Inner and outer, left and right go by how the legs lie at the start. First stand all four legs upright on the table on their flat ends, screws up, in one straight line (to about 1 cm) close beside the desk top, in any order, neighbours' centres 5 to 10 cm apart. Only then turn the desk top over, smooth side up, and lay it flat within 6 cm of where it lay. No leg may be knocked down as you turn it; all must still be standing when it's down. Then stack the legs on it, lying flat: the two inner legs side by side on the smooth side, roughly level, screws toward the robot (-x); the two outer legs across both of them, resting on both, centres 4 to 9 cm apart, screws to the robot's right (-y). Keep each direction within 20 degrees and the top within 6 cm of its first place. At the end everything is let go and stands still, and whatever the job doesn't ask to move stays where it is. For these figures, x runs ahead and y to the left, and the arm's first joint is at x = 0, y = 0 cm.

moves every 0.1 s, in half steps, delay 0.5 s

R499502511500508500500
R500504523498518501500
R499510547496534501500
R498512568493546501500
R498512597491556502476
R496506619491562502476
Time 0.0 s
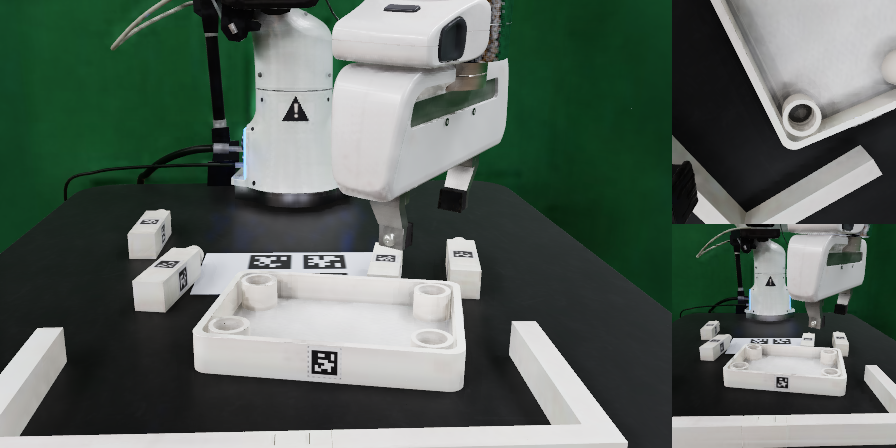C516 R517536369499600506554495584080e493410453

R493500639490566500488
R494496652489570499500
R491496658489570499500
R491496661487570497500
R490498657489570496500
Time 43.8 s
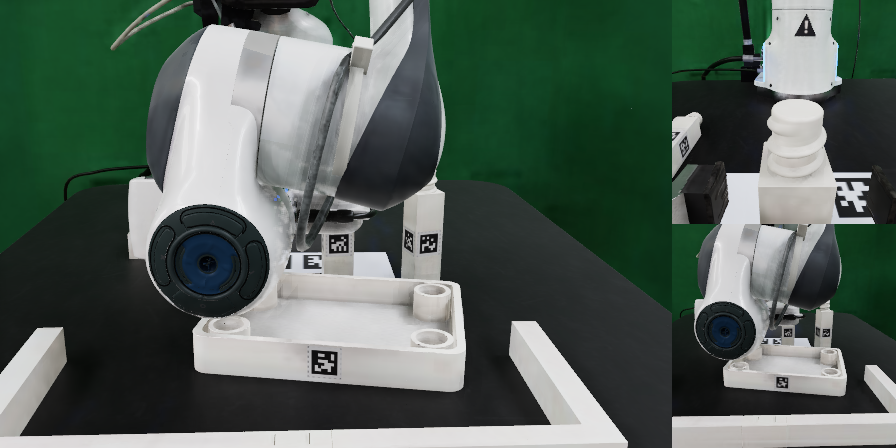C516 R482539414499512599600499501055e496437432

R437484638431506471506
R435514637430506474500
R436544631430504480500
R435564624431504484500
R439576616433504490500
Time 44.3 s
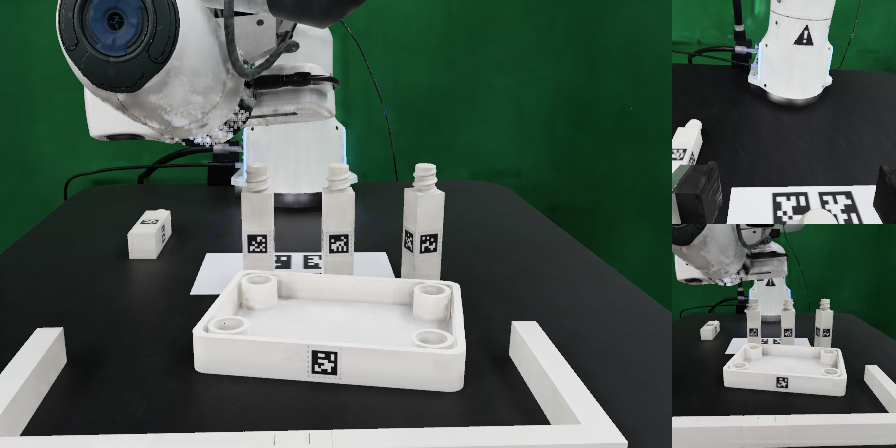C516 R474521421512538592599486493065e489416448

R443580608434502494500
R450576597435500499500
R453570589436498503500
R463556578439494508500
R471544569443492510500
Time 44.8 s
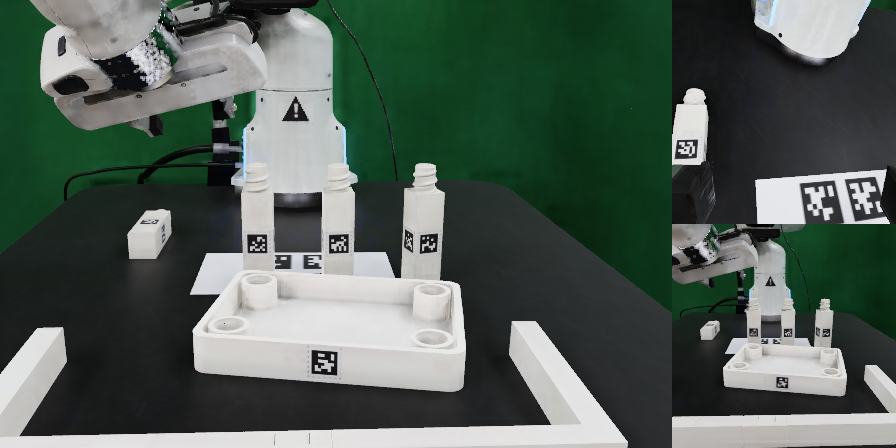C516 R460530439525569568596474491066e480401470

R485528555451490509500
R497516544458488508500
R510502528470488504500
R520494515477488500500
R523488507482488497500
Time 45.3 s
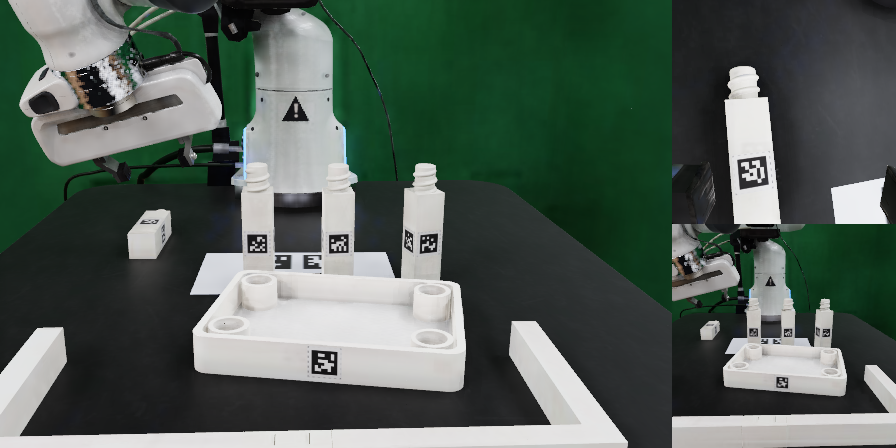C516 R447545453525589538597476493066e474398478

R524488504485490497500
R524488504485490497500
R525488506485490497500
R523488507487492497500
R521488504490494498500
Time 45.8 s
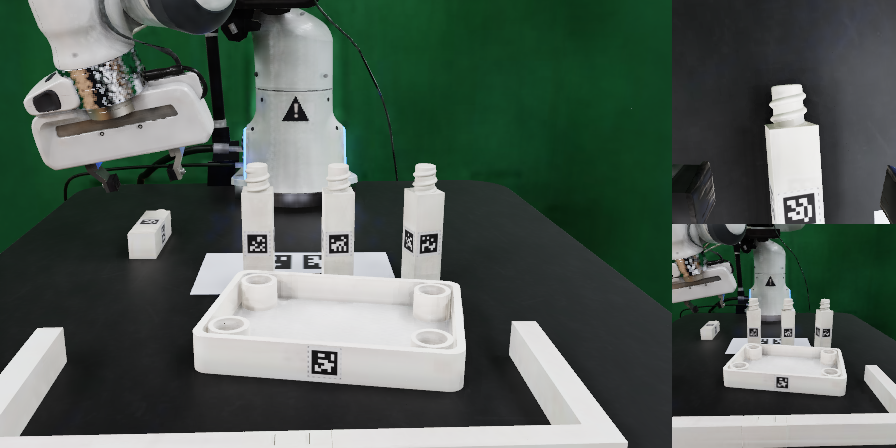C516 R443549457520594528598481497066e472398481

R514490499493496498500
R506494495
R499498496
R495502497
R494504499
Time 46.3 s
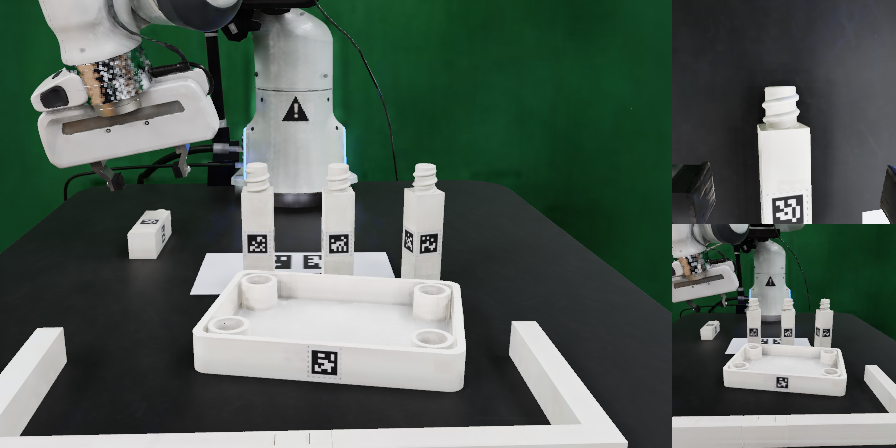C516 R445548459520595524598479501066e472397484

R494504499
R494504499
R494504499
R494504499
R494504499
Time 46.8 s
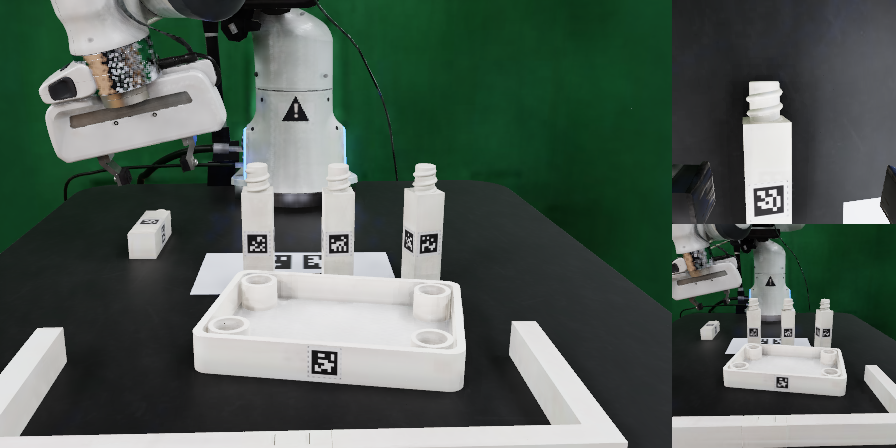C516 R447547458521596521598478503066e473396488

R494504499
R493512501
R493520501501502504500
R494530499498502507500
R497540500493502508500
R500546503491498508500
R502548506492496509500
R502546512492496509500
R498542514492498509500
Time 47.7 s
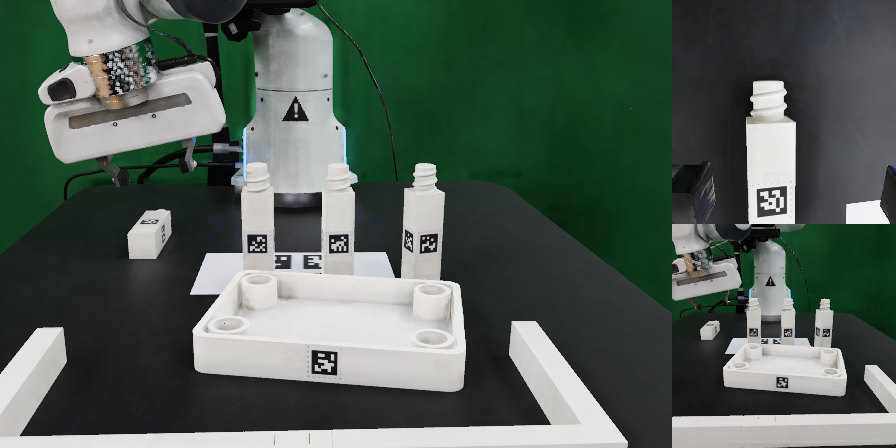C516 R446548458519596520598480502066e473397485

R496536514489500509500
R493532511489500509500
R495528507488500507500
R495528504489500506500
R497528503489500506500e388544492
